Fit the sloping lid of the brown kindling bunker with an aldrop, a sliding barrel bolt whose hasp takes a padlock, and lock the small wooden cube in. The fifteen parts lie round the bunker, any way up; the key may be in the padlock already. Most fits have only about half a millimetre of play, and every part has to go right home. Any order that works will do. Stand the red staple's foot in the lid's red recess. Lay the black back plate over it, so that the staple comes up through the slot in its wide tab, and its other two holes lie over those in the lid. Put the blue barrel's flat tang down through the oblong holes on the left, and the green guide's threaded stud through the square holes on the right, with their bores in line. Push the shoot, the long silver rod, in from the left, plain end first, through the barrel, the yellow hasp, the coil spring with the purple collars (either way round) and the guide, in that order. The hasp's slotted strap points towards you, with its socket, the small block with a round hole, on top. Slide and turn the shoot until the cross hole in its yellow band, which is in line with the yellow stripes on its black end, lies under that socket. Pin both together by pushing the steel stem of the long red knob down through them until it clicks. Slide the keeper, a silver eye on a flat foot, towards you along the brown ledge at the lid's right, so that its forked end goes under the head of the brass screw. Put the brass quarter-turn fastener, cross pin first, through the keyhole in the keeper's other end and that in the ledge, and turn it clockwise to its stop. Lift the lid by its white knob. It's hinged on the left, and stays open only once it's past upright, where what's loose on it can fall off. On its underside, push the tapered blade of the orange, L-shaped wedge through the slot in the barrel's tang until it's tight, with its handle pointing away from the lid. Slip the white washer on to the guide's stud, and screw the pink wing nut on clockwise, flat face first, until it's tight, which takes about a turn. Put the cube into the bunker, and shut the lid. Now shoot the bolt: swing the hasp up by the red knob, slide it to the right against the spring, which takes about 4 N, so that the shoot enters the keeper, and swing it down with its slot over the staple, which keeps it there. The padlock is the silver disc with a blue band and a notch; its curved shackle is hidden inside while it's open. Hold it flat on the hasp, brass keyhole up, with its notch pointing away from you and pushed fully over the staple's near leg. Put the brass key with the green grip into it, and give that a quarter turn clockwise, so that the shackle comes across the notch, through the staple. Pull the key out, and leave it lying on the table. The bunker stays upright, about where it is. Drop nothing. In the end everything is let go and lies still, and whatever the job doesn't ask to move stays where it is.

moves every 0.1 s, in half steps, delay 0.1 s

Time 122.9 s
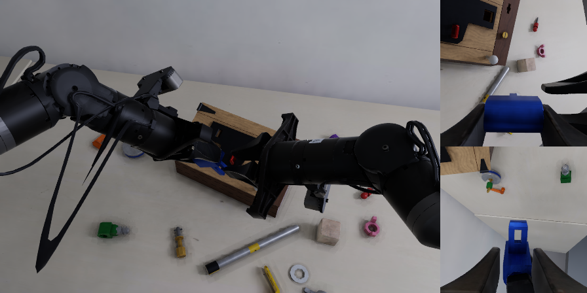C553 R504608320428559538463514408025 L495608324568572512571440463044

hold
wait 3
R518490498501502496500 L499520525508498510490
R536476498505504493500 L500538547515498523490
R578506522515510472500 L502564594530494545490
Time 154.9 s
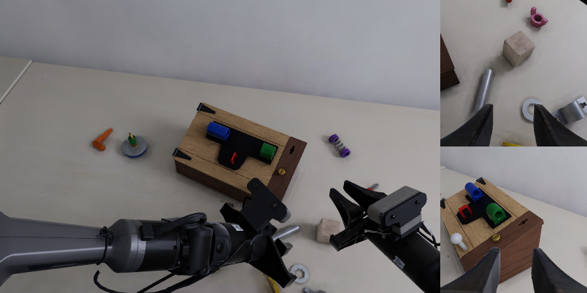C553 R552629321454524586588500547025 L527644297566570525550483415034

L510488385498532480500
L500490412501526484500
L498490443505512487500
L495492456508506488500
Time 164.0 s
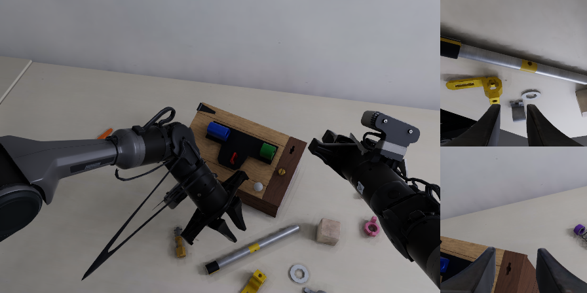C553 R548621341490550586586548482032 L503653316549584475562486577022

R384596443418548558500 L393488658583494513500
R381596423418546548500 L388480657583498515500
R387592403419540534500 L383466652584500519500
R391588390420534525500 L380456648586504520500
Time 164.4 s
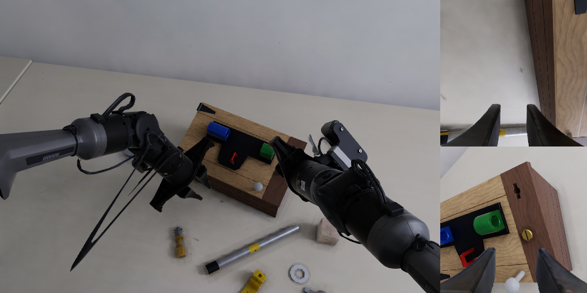C553 R528636330490581558560552439032 L486652339542590512563462568022

R407588383423530514500 L378442639587508522500
R419588378426526506500 L375430633589512526500
R443586398440520498500 L375414623592516529500
R462582418452516496500 L375402613595520535500
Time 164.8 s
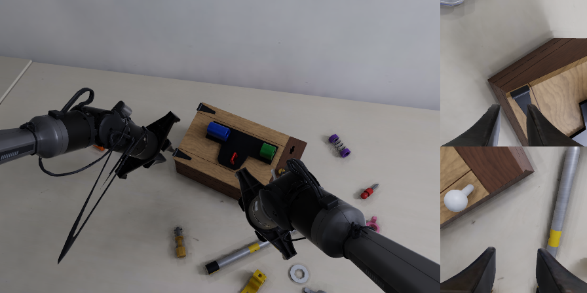C553 R514651311491597523547525415032 L465645359531582548572447544022

R480566455472510496500 L381388593599530540500
R491554479487504497500 L390378577602538546500
R498532492 L415380543601548550500
R499518496 L434382516599554552500
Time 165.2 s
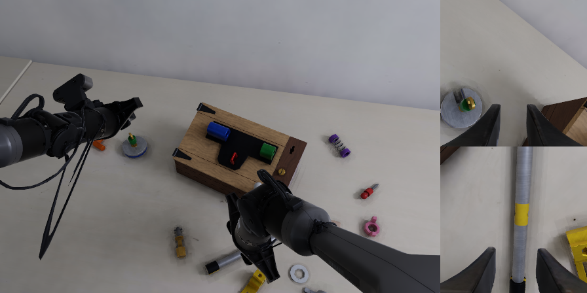C553 R511660306494599513544514411032 L445631372526556578589454504022

R500508498 L469408472591566552500
R500504498 L499430437585576553500
R500504498 L533472397568584543500
L552502372554586531500
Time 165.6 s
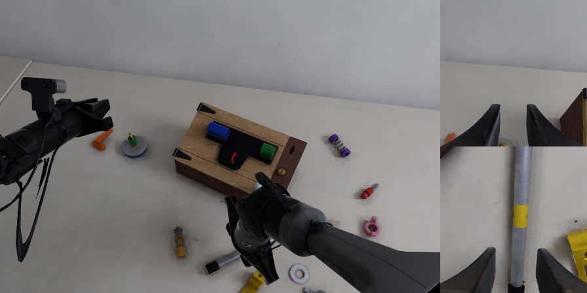C553 R511661306494599513544514411032 L440623364545531584589488456022

L557520375532574516500
L553524386520562506500
L542518417510544500500
L530518438503532495500
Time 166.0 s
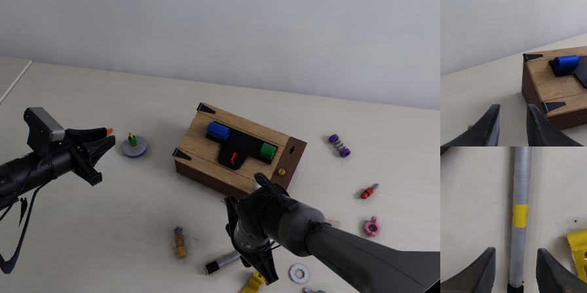C553 R511661306494599512544514411032 L447628346570526567569501428022

L519508465501520496500
L512498479501512496500
L510494490503508495500
L509492492503506495500
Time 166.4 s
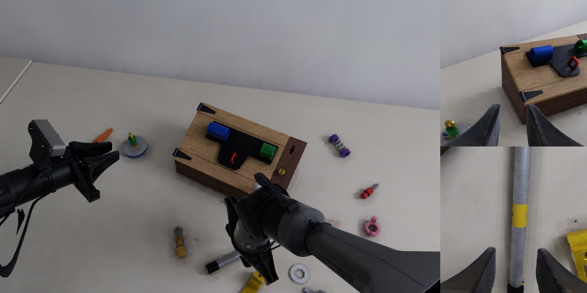C553 R511661306494599512544514411032 L449630343574526562564501424022

L509492492503504495500
L507492492503504495500
L505494495
L503494497
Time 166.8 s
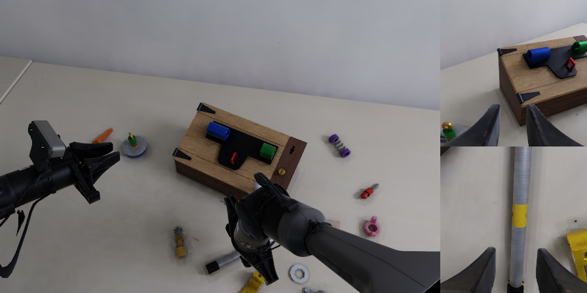C553 R511661306494599512544514411032 L449629342575524562563501423022

hold
hold
hold
R501512504491502496500
R502526508482504492500
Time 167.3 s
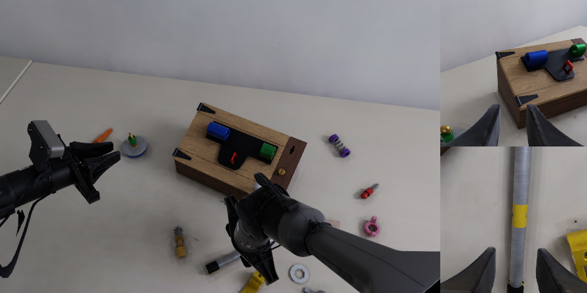C553 R511662306494599512544513411032 L449629342575523561563501422022

R500532510480506492500
R499532506482506494500
R499532504489504496500
R499532504494504499500
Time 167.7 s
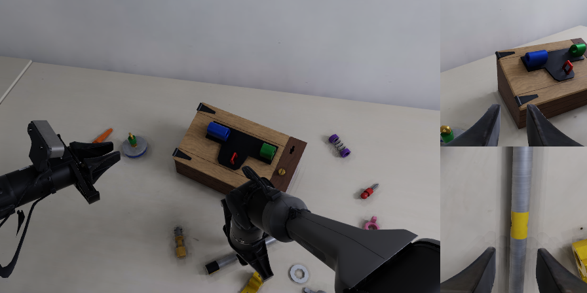C553 R511668306500600502544502410032 L449629342575523561563501422022

R499520504
R497506507
R498498509501504504468
R496496509503504503468
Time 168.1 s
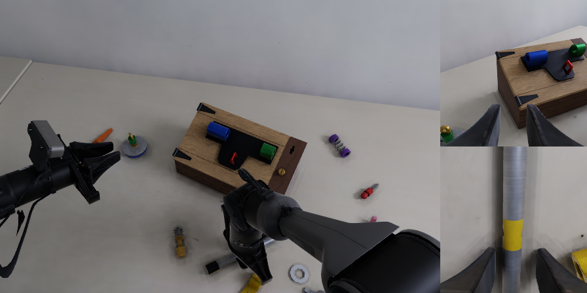C553 R511671305501600500544499410018 L449629342575523561563501422022

R496496509503504503483
R498496509501504504488
R497496507501502504488
R497496507503502503488
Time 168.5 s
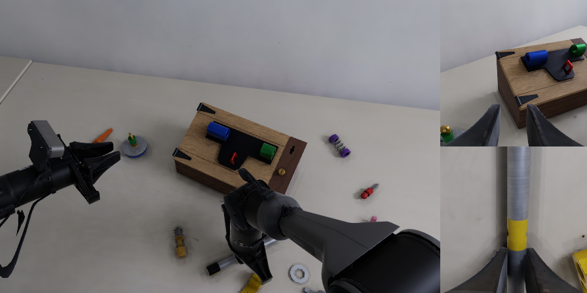C553 R511671306501600500543500410013 L449629342575523561563501422022

R497498505
hold
hold
hold
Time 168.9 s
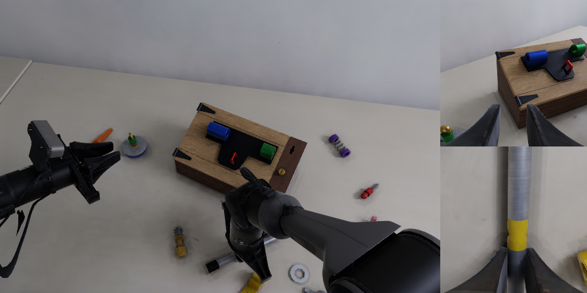C553 R511671307500600501542501409013 L449629342575523561563501422022

hold
R500470500 L484508522489486498500
R502442498 L466514542481470496500
R488396519515494505490 L433526571465442489500
R477364534527490511490 L404532594453420483500
R457350558548480514490 L389538591446408475500
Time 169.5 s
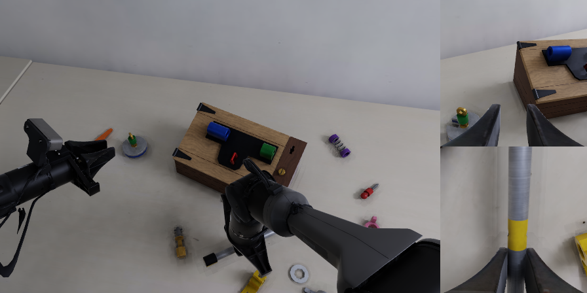C553 R509658310495600508542509410013 L441633350560532573579487441022

R446350573563470515490 L383540576444404467500
R427366579574456511490 L392546550443406461500
R409376583580448510490 L400548532443406455500
R413438564564448501490 L418552507444408451510
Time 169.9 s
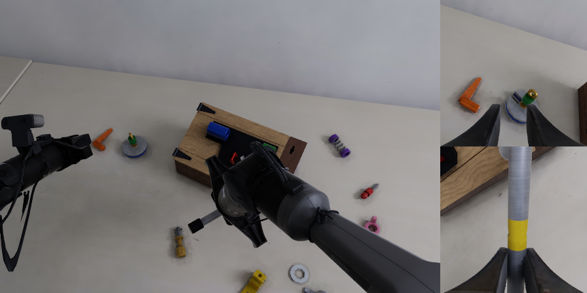C553 R499638321483591539556541428013 L423642359525551582592461496022

R423492543545452492490 L433554492446410446510
R449528521524466487490 L455554473445412442505
R472546504509476486490 L471554461444414440500
R489534496504486489490 L499552447441418437500
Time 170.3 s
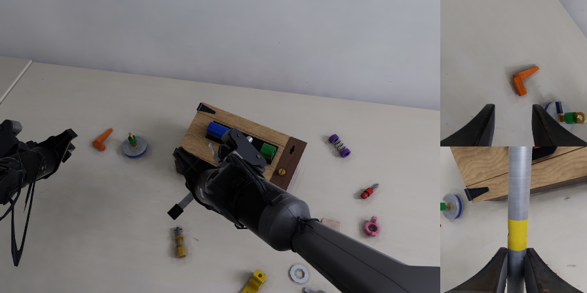C553 R490639327477583551569550448013 L412651355503571570565445553031

R493516497503492493490 L517550437441420437500
R492504500503494497490 L544540429441422435500
R492500500503494497490 L562534425439424433500
R492500500504496499490 L586518422436428432500
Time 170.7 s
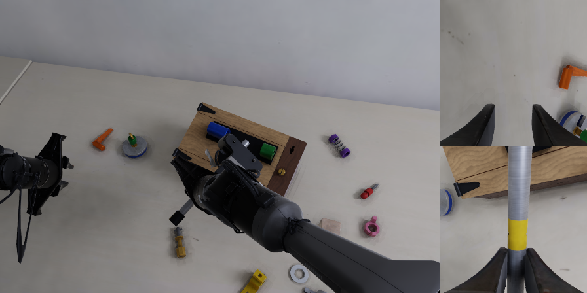C553 R490641327478584550571549449013 L416659343505589545515455588031

R492500500504496499490 L606506420435430428500
R494500499 L626486420433434426500
L641470421431440425500
L652444425426446422500
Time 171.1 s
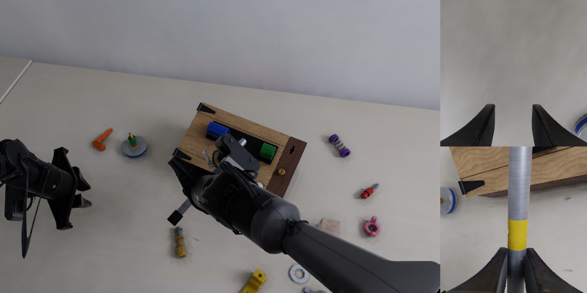C553 R489640327477583551572550452013 L432659331528594519467491594031

L658426425426452420500
L654404434426460424500
L649392440429468425500
L627400452441478437500
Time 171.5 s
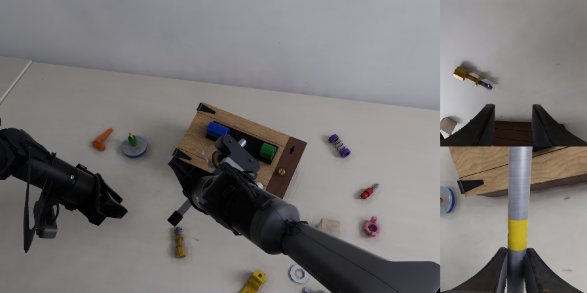C553 R489641326477583551572550451013 L455648320562578496451543576031

L610414460452486447500
L582452474471494467500
L564482484484498481500
L541494491492500490500
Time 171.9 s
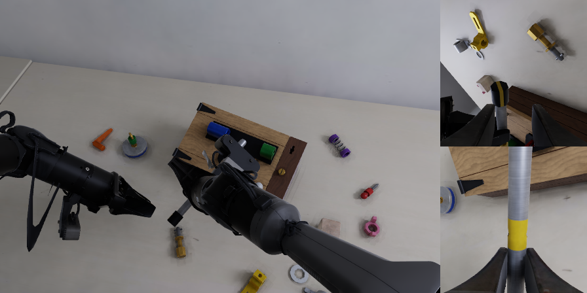C553 R489641326477583551572550451013 L469640316577563488457565563031

L526494497496500493500
L514492497
L511492496
L511492496
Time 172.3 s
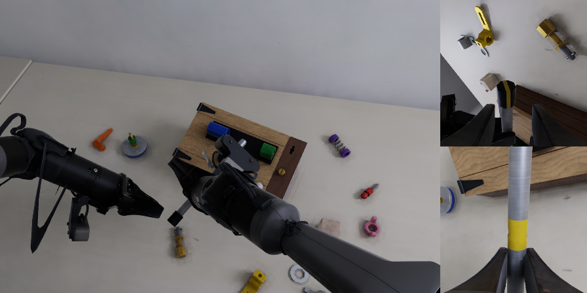C553 R489641326477583551572550451013 L471640316578562488457566562031

L511492496
L509492496
L505494497
L503494497
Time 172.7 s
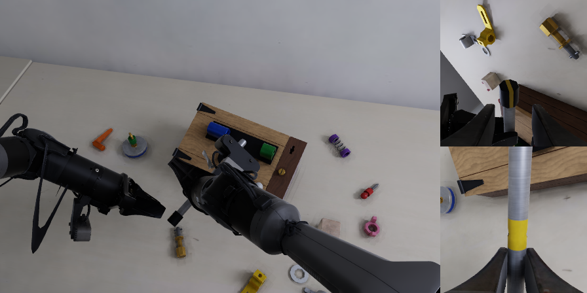C553 R489641326477583551572550451013 L472640316579561488458567561031

L502496498
hold
hold
hold
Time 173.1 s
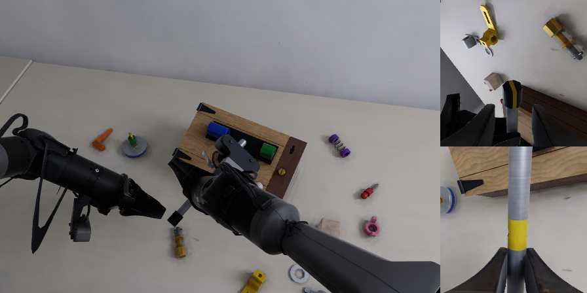C553 R489641326477583551572550451013 L472640315579560487459568561031

hold
L516508499500500502500
L532516497499500504500
L538522498
L533526503
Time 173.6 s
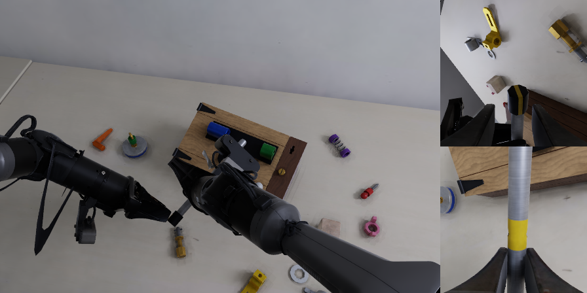C553 R489641326477583551572550451013 L476641313578560484460568562031

L528524504
L525524503
L515518503
L507512505
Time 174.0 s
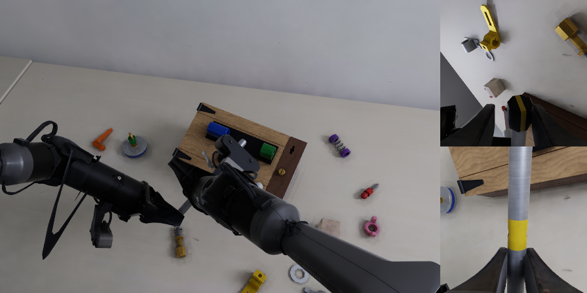C553 R489641326477583551572550451013 L481644313578561485459568561031

L499508504500498502468
L497506503500498502468
L500500498500500500480
L500500498500500500480
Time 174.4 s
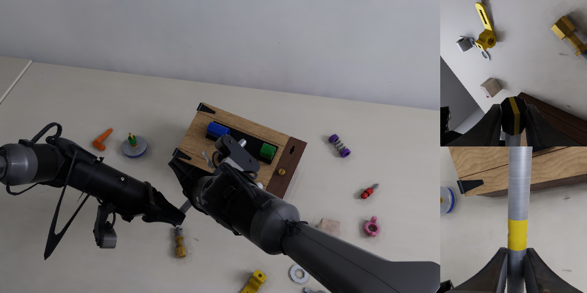C553 R489641326477583551572549452014 L480645314578561486458567561020

L500500498500500500480
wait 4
R500500500500500500514
R500500500500500500508
R500500500500500500505
hold
hold
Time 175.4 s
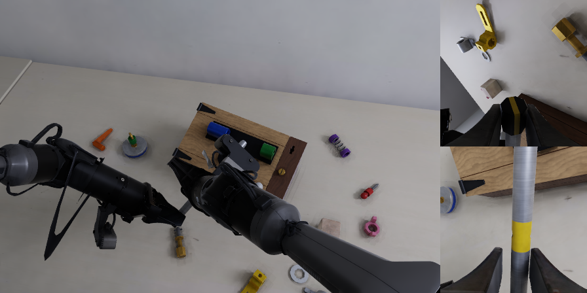C553 R489641327477583551572550452021 L480646314578561486458567561020

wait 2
R508482488
R513462475
R516452468
R515454466
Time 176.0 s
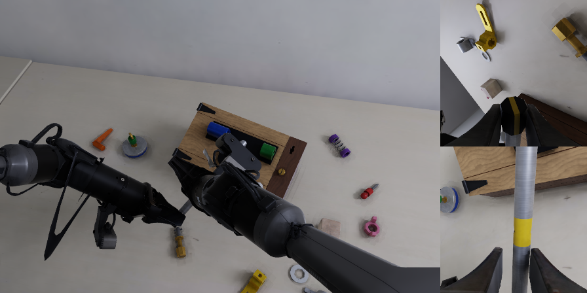C553 R490636325477582552572551452021 L480646314578561486458567561020

R513474475
R511492483
R508502488
R507504492
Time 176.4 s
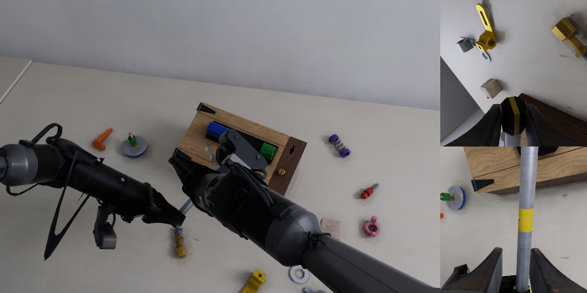C553 R491632323477582552572551452021 L480646314578561486458567561020

R507502492
R507502492
R505502493
R503502497
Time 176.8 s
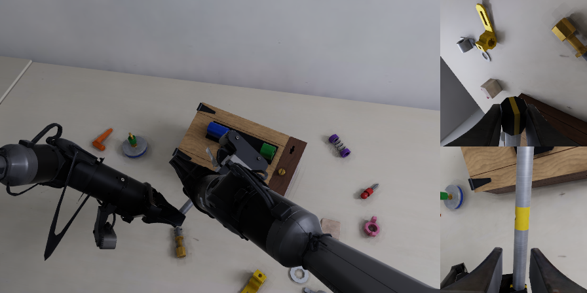C553 R491632322477583551572550452021 L480646314578561486458567561020

hold
hold
hold
R509476496 L495496534518508500490
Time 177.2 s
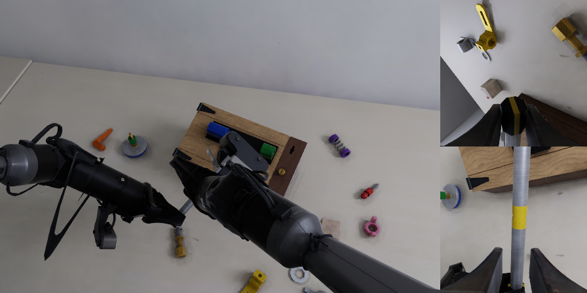C553 R491633321477583551572550452021 L480646314578561486458567561020

R517454494502500498500 L491492565535516501490
R552456532517496492500 L484490608558528504490
R579468575534490487500 L473492633573536507490
R612482605547484480500 L463496643579540514490
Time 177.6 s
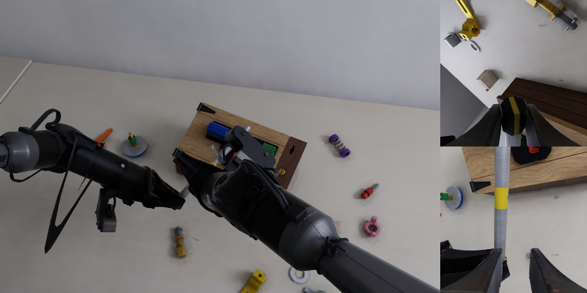C553 R498627324479581555575550456021 L479643328577564493466549580020

R628492612554480474500 L455496645579542516490
R638494599556472467500 L447498642578542520490
R641494586558468463500 L440496642577540524490
R645496557558460457500 L431496637573540527490
